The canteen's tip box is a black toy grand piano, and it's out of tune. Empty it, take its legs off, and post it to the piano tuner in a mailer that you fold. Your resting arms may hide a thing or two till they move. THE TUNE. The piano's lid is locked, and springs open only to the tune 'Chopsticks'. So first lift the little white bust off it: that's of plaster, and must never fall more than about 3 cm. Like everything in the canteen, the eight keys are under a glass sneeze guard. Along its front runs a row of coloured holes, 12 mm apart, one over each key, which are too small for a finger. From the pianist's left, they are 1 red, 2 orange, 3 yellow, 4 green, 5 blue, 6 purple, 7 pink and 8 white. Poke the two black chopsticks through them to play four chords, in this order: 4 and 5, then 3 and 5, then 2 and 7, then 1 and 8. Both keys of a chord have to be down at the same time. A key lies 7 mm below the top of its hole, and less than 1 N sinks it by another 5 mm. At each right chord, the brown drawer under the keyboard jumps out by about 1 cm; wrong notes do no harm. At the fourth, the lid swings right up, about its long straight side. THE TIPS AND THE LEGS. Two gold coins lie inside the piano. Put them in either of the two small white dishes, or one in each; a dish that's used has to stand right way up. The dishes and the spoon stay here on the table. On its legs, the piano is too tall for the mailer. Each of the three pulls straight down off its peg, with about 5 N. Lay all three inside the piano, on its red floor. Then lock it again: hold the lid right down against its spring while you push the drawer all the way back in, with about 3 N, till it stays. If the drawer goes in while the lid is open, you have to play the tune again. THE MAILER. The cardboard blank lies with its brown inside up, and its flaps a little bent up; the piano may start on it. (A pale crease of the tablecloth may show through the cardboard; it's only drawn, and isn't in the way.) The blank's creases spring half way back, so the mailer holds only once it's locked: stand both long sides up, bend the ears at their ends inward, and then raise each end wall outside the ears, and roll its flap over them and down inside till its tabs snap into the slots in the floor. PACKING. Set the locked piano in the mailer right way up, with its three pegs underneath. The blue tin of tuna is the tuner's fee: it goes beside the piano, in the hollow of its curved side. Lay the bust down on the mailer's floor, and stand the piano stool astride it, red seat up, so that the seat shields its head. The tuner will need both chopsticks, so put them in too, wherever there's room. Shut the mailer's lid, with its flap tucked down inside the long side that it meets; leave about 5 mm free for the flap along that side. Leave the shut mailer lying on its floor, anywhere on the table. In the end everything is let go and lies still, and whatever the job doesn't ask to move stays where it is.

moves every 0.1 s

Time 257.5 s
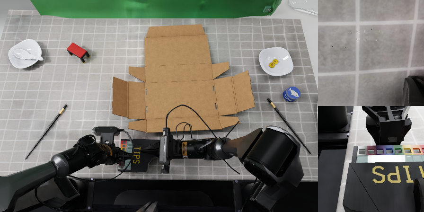C570 R483699285406535504504498600000 L460710280513599507599487496000

R504514500498501495500 L508496503501499497500
R504513500499501495500 L508496503501499497500
R504513500498501495500 L508496503501499497500
R504513500498501495500 L508496503501499497500
R504514500498501495500 L508496503501499497500
R504514500498501495500 L508496503501499497500
R504513500499501495500 L508496503501499497500
R504513500499501495500 L508496503501499497500
R504514500498501495500 L507496503501499497500
R504514500498501495500 L502495503501499497500
R504514500499501495500 L497493503501499497500
R504503500499501495500 L492492504
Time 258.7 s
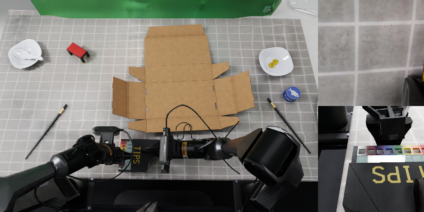C570 R483699285407535504504498600000 L460709281515599508599485496000

R504492500498501495500 L488492503
R504483500498501496500 L483494500
R501474500 L480495497
R500469504505501497500 L477486498501502504500
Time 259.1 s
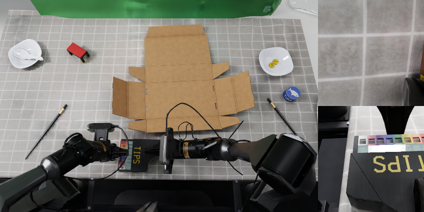C570 R486699285411546505505499600000 L457706283519598511598482496000

R499464508512501495500 L476476499503505506500
R502467511516502492500 L472473503506506509500
R506472511516503491500 L468475508509508511500
R511478511515505490540 L462477508510507514500
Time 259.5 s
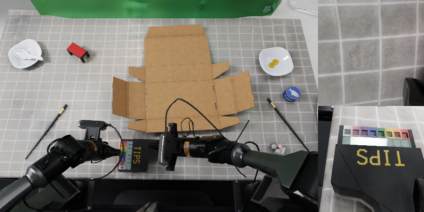C570 R491694289420558516506482598005 L451698285513598517599489489000

R514481512514506489540 L459477508510506515500
R516484512513507489540 L469485505506503511500
R518486513513507489520 L480493501502502507500
R521489513513508489507 L489498499500501504500
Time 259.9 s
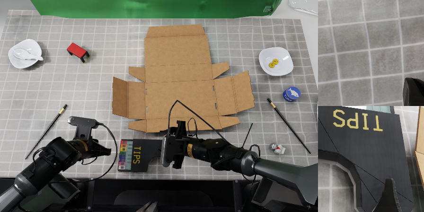C570 R500694293436570532509466594051 L444693287506597525599498484000

R523490513512508489500 L492499499500500503500
R526493512512508489500 L492500499
R528495510511509488500 L492500498
R530498509511509487500 L493500498
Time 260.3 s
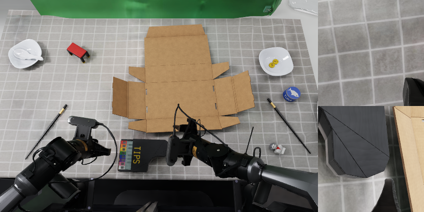C570 R511694298454575547509451587051 L444693287506597525599498484000

R532500508511508487500 L493500498
R533501507511508487500 L493500498
R533502507511507487500 L493500498
R519499504507504493500 L493500498
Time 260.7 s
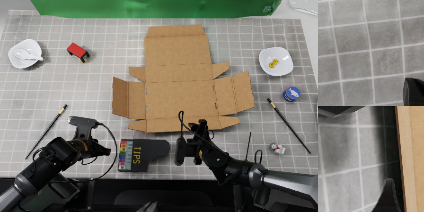C570 R524696300473576559506440580051 L444693287506597525599498484000

R516499503506503494500 L492500498
R514500502506502494500 L493500498
R515501502506503494500 L493500498
R508500500504502497500 L493500498
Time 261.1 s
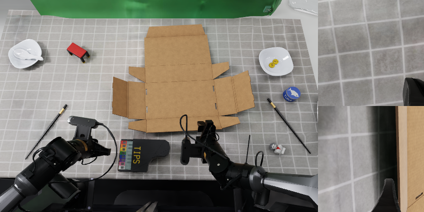C570 R532697302485573567501433574051 L444693287506597525599498484000

R505502500502501497500 L493500498
R504503499502500497500 L493500498
R505504499502500497500 L493500498
R503503499501500498500 L493500498
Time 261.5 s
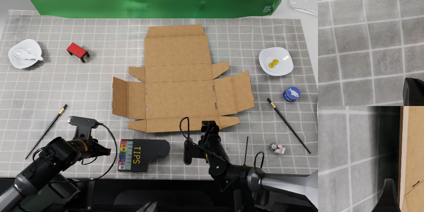C570 R536698303492571570497430571051 L444693287506597525599498484000

R502503500501500499500 L493500498
R501503499501499499500 L494500498
R501503499501499499500 L496501499
R500503499500500499500 L497501500
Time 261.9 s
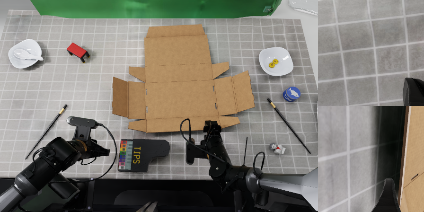C570 R539699304497569572494428569051 L442693286504597524599500484000

R498502498 L498501500
R495501498
R494501497499499503500
R493501497499499504500
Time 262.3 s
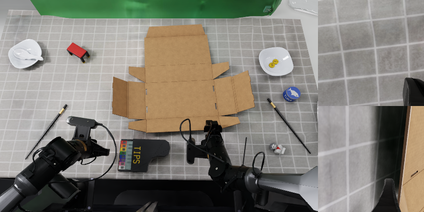C570 R540699304498569572493428569051 L442693286504597524599500484000

R493501497498499504500
R493501497498499504500
R493501497498499503500
R493501497498498503500
R493501497498498503500
R493501497498498503500
R493501497498499503500
R493501497498499504500
R492501497498499504500
R492508504498498503500
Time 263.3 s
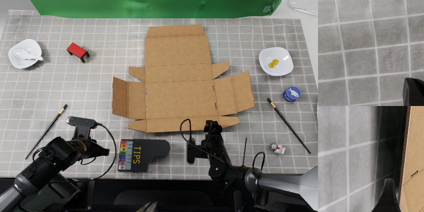C570 R540699304498569573493428569051 L442693286503597524599500484000

R492515512498499503500
R491521517498499504500
R490523518498498505500
R490517511498498505500
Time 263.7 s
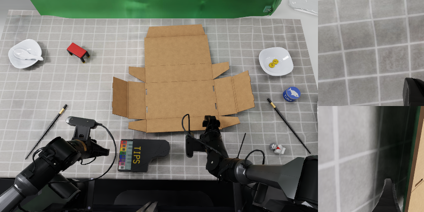C570 R540704310499568573492427568051 L442693286503597524599500484000

R491509503497498505500
R492504498497499504460
R494503496497500504460
R494503496497500504463
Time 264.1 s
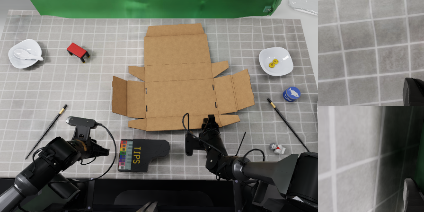C570 R540705312498568573492427568010 L442693286503597524599500484000

R494503496497500504482
R493503496497499503500
R493504495496499503500
R493504495496499503500
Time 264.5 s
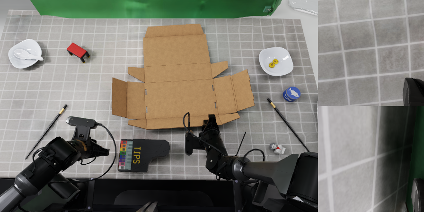C570 R540705312498567574494426567003 L442693286503597524599500484000

R493499499491499503498
R492494502485499502498
R490493502480498502498
R488493501480498503498
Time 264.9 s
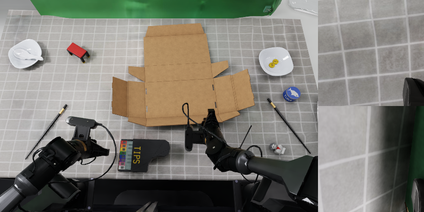C570 R540704313499577564494437577002 L442693286503597524599500484000

R485493501481498504498
R482493502482498504498
R477492503481498504498
R472492504480498504498
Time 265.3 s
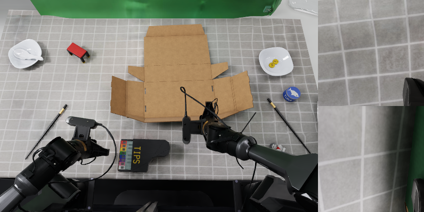C570 R537703314501589545495455589002 L442693286503597524599500484000

R466492503478499504498
R463493502477500505498
R461493498477500505498
R460493496477501505498
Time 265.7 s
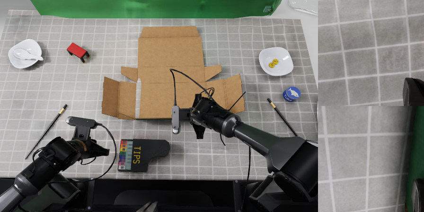C570 R529702314502598519497481598002 L442693286503597524599500484000

R459494491480501505498
R458494487482502505498
R458495479489502505498
R459495475495502505498
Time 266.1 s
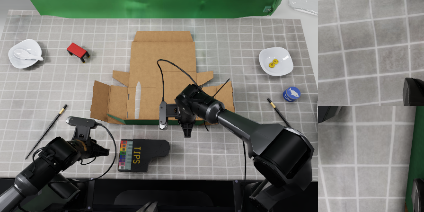C570 R519702309502600499499501600002 L442693286503597524599500484000

R465495478500502505498
R472495481501502505498
R478495483502502505498
R481495484502501505498
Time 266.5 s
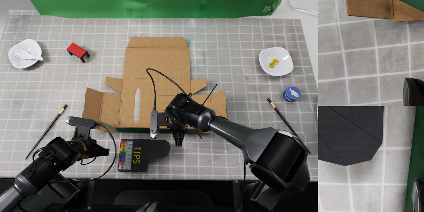C570 R513702302502600498501502600002 L442693286503597524599500484000

R484495485502501505498
R485495488502501505498
R486495490502501505498
R488496492502501505498
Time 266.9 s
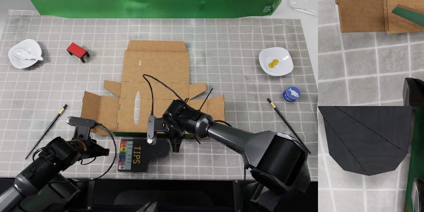C570 R512702298503600498502502600002 L442693286503597524599500484000

R490497492502500505498
R490498492502500505498
R490499492502500505498
R490498494502500505498
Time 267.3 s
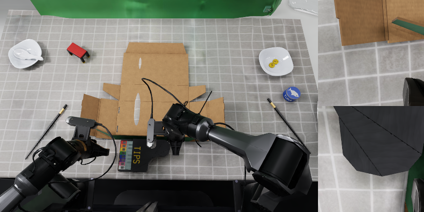C570 R511702296503600499501501600002 L442693286503597524599500484000

R490498497502500505498
R490498498501501505498
R490498499501501505498
R490498499501501505498
R490498499501501505498
R490498499501501505498
R490498499501501505498
R492498498501501505498
R492498498501500504498
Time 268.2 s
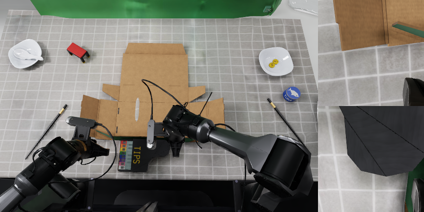C570 R511702295502600499501501600002 L442693286503597524599500484000

R493499499501500504498
R493499500501501503498
R493499501501501503498
R493499501501501503498
R494499501501501503498
R494499501501501503498
R494499501501501503498
R494499501
R494499501
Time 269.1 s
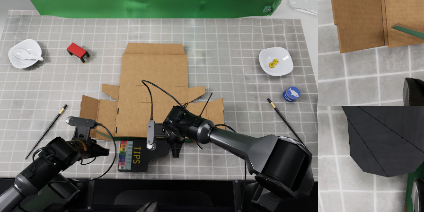C570 R511702295501600499501501600002 L442693286503597524599500484000

R494499501
R495499501
R496499501
R496499501
R496500501
R496500501
R497500501
R497500501
R497500501
R497500501
R497500501
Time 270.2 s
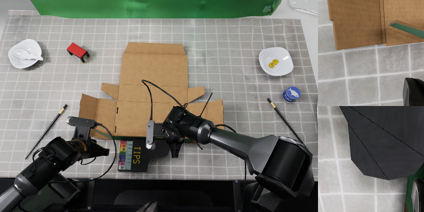C570 R510702295500600500502500600002 L442693286503597524599500484000

R498500501
R498500501
R498500501
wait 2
L502510509
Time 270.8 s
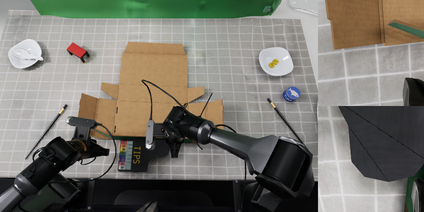C570 R510702294499600500502500600002 L442693286503597524599500484000

L503520517
L505519527501500499500
L505515533
L507508535
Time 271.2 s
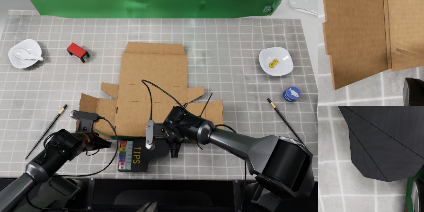C570 R510702294499600500502500600002 L442699294502597524599502485000

L509502537
L517498533502500497500
L524498528502500497500
L519494525502503497500
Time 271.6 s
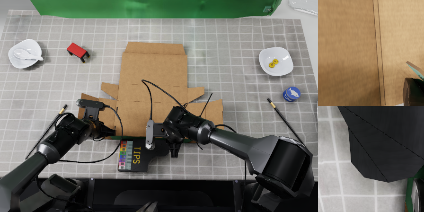C570 R510702295499600500502500600002 L445700303502597523599502484000

L512490523502507498500
L496485524502513498500
L483482524501517498500
L484486516500514499500
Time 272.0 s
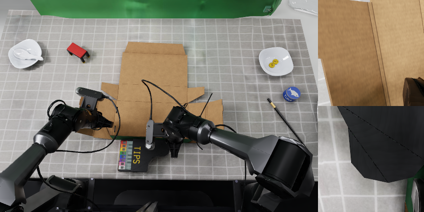C570 R510702295499600500502500600002 L443695311506597525596501472000

L488488518499509493534
L490489524499502487534
L493489531499497481524
L497490533499494478505
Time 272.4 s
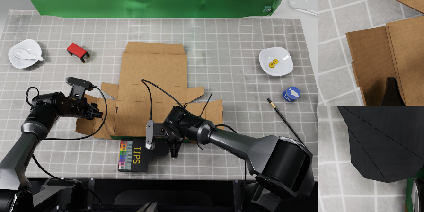C570 R510702295499600500502500600002 L438693318517596524595491469034

L499491533499493477500
L500491533499492476500
L500490533499492476500
L500490533499492476500
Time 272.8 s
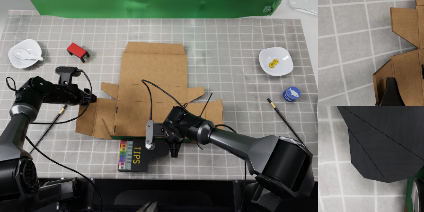C570 R510702295499600500502500600002 L436691329539589525592465481034

L500490532499492477500
L501490528500493480500
L502491523500494483500
L503493516500496488500
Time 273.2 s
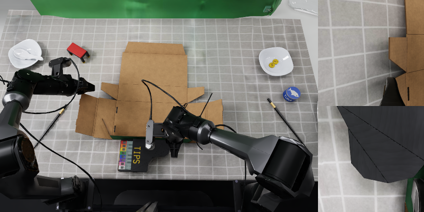C570 R510702295499600500502500600002 L435689337553580528585448489034

L502493513500497490500
L502493513500498491500
L502494513501498491500
L502494512501497491500
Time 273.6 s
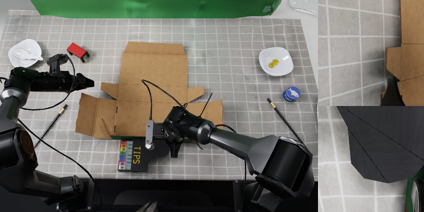C570 R510702295499600500502500600002 L435688341558576529581441492034

L502494512501497491500
L501494512500498492500
L502494511500498492500
L502494508501499494500
